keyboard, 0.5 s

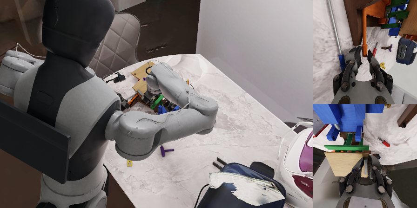R -35 1288 1262, -18 92 34, -62 16 -77, 11. L -146 1363 1298, 76 64 -14, 50 -70 -52, 14. Camera 1398, 0 72 69, 100 0 0

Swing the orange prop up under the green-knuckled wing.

R> a3 f1 s4 x11 L> x3
